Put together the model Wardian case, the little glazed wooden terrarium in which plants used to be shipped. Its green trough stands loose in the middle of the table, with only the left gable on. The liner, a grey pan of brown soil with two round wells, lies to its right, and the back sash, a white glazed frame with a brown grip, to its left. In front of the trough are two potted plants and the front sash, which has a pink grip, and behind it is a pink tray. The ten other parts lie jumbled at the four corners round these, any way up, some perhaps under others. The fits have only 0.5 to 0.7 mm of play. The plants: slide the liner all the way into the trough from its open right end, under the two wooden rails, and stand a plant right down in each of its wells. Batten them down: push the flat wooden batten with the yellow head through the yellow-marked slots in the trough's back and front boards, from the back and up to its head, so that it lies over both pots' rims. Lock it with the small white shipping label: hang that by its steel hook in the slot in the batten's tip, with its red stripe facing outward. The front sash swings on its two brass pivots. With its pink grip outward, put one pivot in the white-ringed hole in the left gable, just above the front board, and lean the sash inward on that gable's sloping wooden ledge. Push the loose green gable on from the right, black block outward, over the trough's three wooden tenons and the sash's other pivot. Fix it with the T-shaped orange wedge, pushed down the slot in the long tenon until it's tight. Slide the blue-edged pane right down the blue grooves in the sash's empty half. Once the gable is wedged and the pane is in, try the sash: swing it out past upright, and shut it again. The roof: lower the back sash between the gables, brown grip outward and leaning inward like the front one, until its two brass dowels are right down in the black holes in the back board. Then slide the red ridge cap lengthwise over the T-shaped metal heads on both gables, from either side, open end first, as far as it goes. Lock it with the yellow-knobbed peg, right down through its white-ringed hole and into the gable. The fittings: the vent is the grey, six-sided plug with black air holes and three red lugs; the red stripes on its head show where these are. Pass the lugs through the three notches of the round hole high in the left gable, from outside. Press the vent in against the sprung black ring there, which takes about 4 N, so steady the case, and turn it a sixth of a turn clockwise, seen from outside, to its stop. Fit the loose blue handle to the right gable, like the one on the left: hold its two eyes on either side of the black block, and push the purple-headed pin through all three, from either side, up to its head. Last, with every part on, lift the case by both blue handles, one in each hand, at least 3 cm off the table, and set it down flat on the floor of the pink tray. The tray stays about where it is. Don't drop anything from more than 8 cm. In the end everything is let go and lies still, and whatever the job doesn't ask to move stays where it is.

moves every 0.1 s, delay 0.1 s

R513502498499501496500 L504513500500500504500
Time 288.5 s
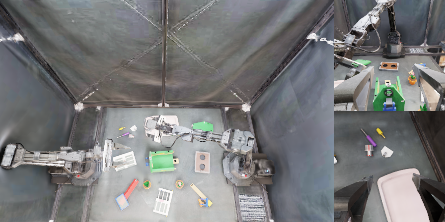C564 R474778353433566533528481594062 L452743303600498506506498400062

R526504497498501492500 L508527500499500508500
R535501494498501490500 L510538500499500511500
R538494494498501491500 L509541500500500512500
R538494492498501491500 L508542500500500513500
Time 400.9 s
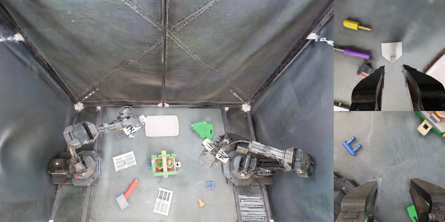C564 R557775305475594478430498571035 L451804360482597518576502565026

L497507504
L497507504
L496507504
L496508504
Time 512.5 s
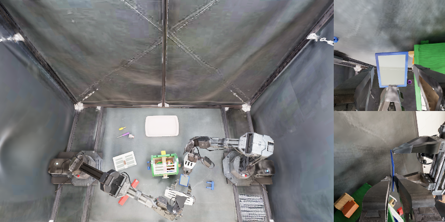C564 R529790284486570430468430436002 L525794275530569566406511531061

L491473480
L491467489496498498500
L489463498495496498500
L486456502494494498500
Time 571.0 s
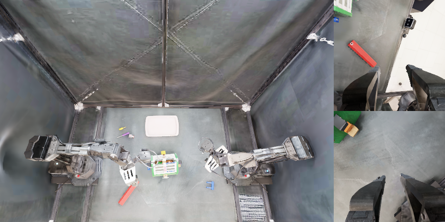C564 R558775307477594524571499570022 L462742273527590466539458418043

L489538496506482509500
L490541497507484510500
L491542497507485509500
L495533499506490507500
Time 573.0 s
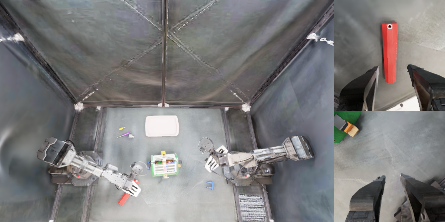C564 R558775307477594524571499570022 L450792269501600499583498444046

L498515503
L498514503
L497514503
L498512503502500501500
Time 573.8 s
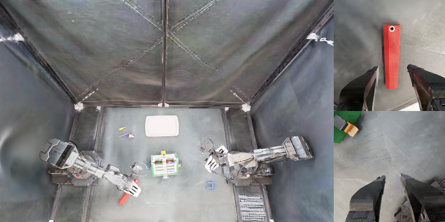C564 R558775307477594524571499570022 L450797269501600500584499445046

L499505502
L499505502
L499503502
L499502501
hold
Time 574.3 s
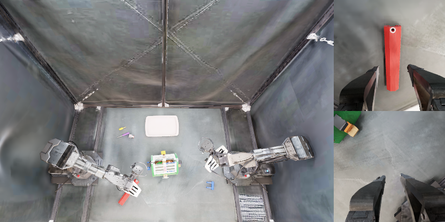C564 R558775307477594524571499570022 L450798269500600501583500444046

hold
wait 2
L501506500500501500500
L500512499
L500516498500502500500
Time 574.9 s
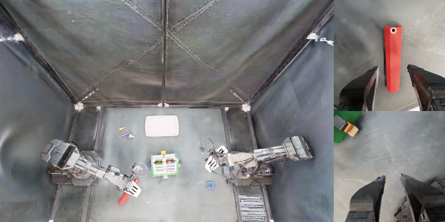C564 R558775307477594524571499570022 L450800269500600501583501444046

L500516499
L501513499500502500500
L500511499
L500506499
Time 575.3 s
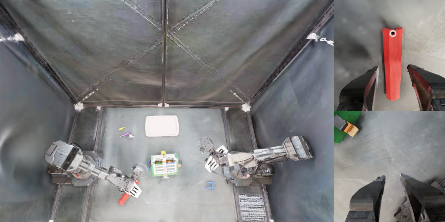C564 R558775307477594524571499570022 L450805269500600501583501444046

L500505499
L499507500
L500508500
L500508500
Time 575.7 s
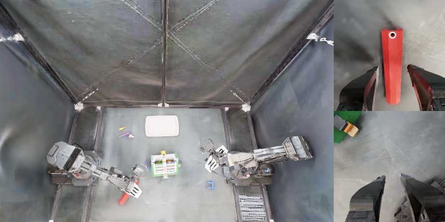C564 R558775307477594524571499570022 L450808269500600501582501443046

L500506500
L499503500
hold
hold
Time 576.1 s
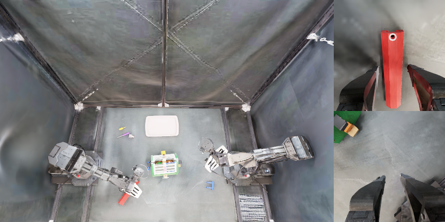C564 R558775307477594524571499570022 L450809269500600501582501443046

hold
hold
hold
L500499500500501500460
L499500501500501500460
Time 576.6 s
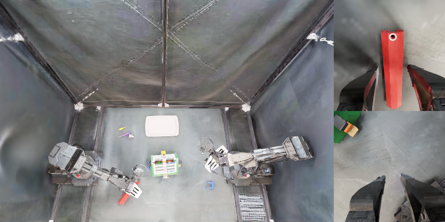C564 R558775307477594524571499570022 L450809269500600501582501443033

L500499500500501500468
L500499500500500500472
L500499500500500500472
L500499500500500500472
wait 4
R498503496496504502500 L501490501500501500490
R497506492493508503500 L502480502
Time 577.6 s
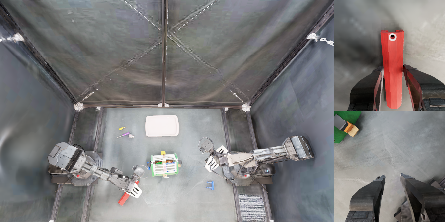C564 R557775306477595523572501569022 L449809269499600502581502442029

R496510488489512504500 L507472506500506499490
R496513487486514504500 L513469511499511498490
R496513486485515503500 L517467518499515498490
R496513487485516503500 L518465524499517498490
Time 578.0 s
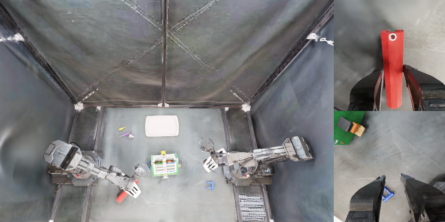C564 R555777302474596512582515556022 L450800272498600502571503430029

R497509491490511502500 L514475517499510498490
R497509492490511502500 L513475517499510498490
R496509491488513502500 L514472520500515498490
R494509489486516503500 L515468524500517498490
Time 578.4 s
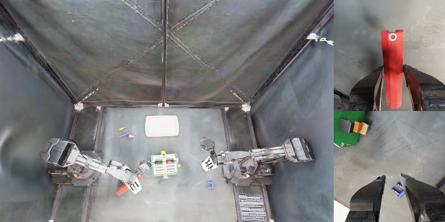C564 R554779299472596504587524543022 L453793278499600502559503419029

R494509490486517503500 L514468525499517498490
R493508490486517503500 L512469525499516498490
R492508491486517502500 L511471525499515498490
R492507492486517502500 L511471524499514498490
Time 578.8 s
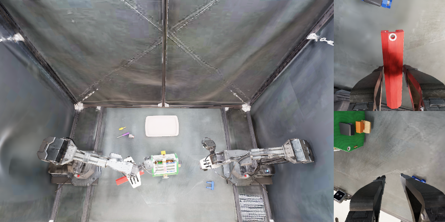C564 R551781296467594494592533520022 L455783286499600502537503407029

R492506493486518502500 L510471524500515498490
R492506494486518503500 L510472524500514498490
R491506494486518503500 L512473524500514498490
R491505496486518502505 L518481520499509498490
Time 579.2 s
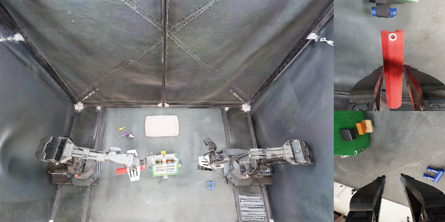C564 R547782293461591485592538490022 L457774295498600502514503401029

R491504497486518502505 L524490515499505498490
R491504498487518502500 L519496509
R490504499487518502500 L512498504
R490504500487518501500 L507498502
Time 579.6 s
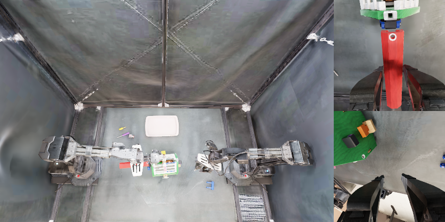C564 R544782292455587480587538468026 L462772299499600502509502400029

R491504501486518501500 L506497502
R491503502487518502505 L506497502
R491504503487519502500 L506498502
R490503505487519501500 L504499502
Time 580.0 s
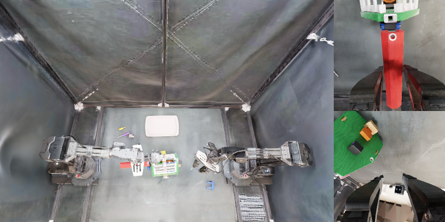C564 R540783293448582478576533444029 L462772299500600502509502400029

R490504506487519501500 L503499502
R491504507487519501500
R491504508487519501500
R491503510488519501505
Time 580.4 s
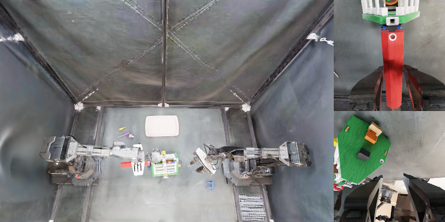C564 R536783295440577478558524422031 L463772299500600502510502401029

R491504511488520501505
R491504511488520501505
R492505512488519501500
R492505512489518501500
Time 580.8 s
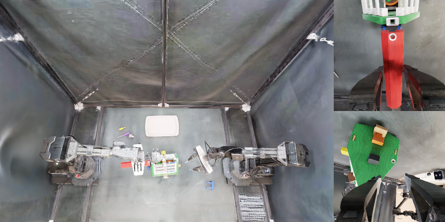C564 R532783299433572482538513408037 L463772299501600502510502401029

R493506513489518501500
R494507512490516500500
R494508512491515500500
R491509509493512499500
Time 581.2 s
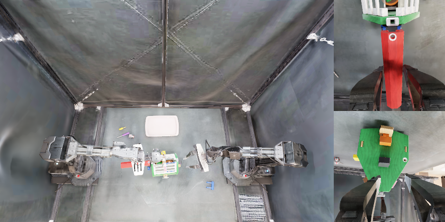C564 R529784303430570487522503403037 L463772299501600502510502401029

R489510506495509499500
R487507504496507500500
R487503501498503500500
R488501497
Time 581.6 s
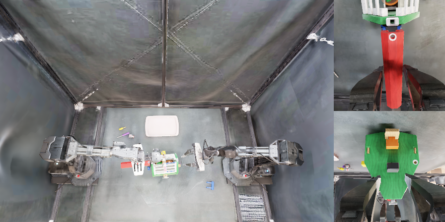C564 R526787306429570491511498401037 L463772299501600502510502401029

R490501496
R490501496
R490501496
R490500496
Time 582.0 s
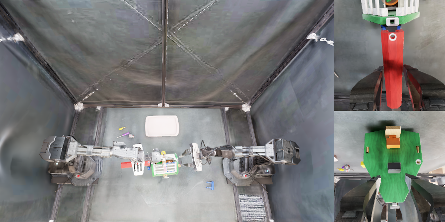C564 R522788305430570491510497401037 L463772299501600502510502401029

R494500496
R497499497
R498498497
R498498497
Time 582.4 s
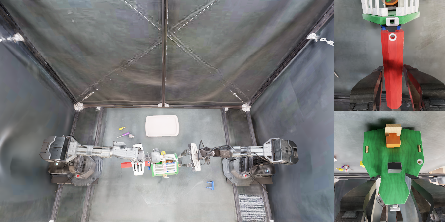C564 R521788305429570491510497401037 L463772299501600502510502401029

R498498497
R499499498
R499499498
R499499498
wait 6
L503500500
L506500500
L506500500
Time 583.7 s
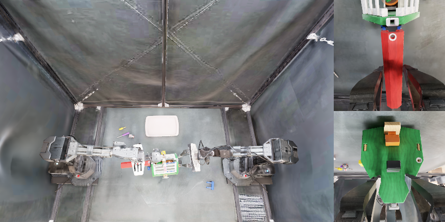C564 R521788305429570490511497401037 L464772299500600502510502401029

L506499501
L507499500
L505499500
L504498501
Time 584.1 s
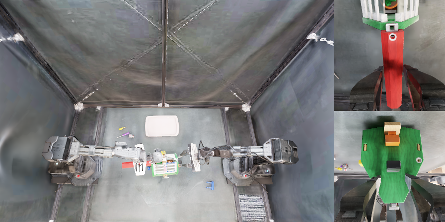C564 R521788305429570490511497401037 L465772299500600502510502400029

L504499501
L504499501
L504499500
L504499500
L504499500
L503499500
L503499501
L503499501
L502500501
L502500501
L502500501
L502500501
L502500501
L502500500
L502500501
L502500501
L502499501
L502499500
L502500501
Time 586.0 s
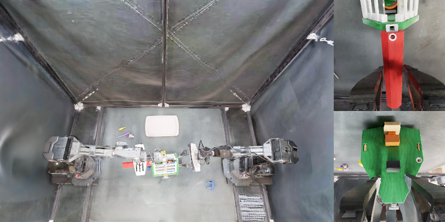C564 R521788305429570490511497401037 L466772299500600501510501400029

hold
L498499500
L498500500
L498500500
L507499501
L515499501
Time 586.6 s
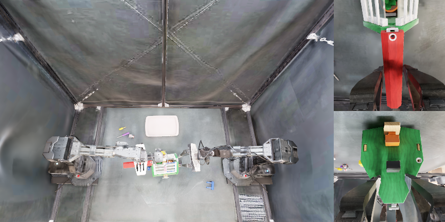C564 R521788305429570490511497401037 L467772299501600501510501400029

L524499502
L529499503
L531500503
L531499503
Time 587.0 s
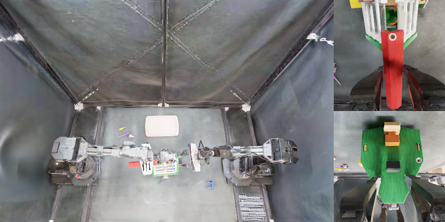C564 R521788305429570490511497401037 L475772300500600502510502401029

L530499503
L529499503
L519499502
L517499502
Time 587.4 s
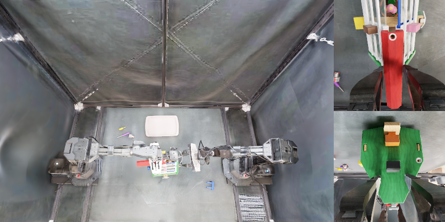C564 R521788305429570490511497401037 L486772301500600502510502401029

L516499502
L516498501
L512499501
L510498501
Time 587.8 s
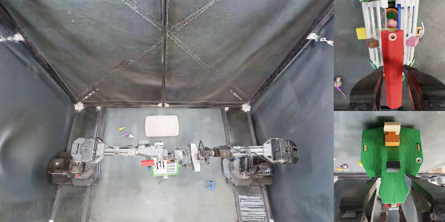C564 R521788305429570490511497401037 L492772302500600502510502401029

L509499501
L508499500
L508499501
L508498501
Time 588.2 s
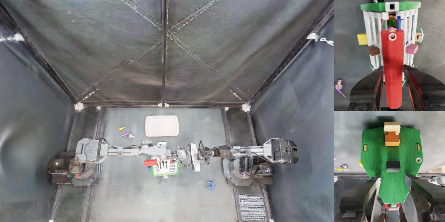C564 R521788305429570490511497401037 L495772302500600502510502401029

L507498501
L503498500
L500498499
L500498499
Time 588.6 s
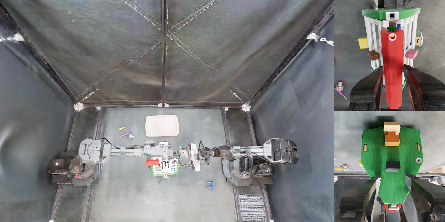C564 R521788305429570490511497401037 L497772303500600502510502401029

hold
L500498499
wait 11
L503499501
L507499500
L506500500
L507500501
L509500501
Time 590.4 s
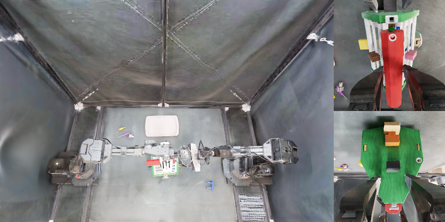C564 R521788305429570490511497401037 L498771303500600502510502401029

L508500501
L508501501
L509501501
L507501501
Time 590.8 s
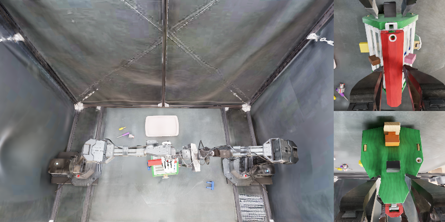C564 R521788305429570490511497401037 L500771303500600502510502400029

L506502501
L506502501
L506501501
L506501501
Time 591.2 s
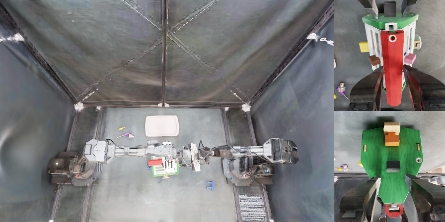C564 R521788305429570490511497401037 L500771303499600502510502400029

L506502501
L506502501
L506502501
L506501501
L506502501
L506502501
L506501501
L506502501
L506502501
L505501501
L501501500
L498501499
L496501499
L493502499
L491502498
L488502498
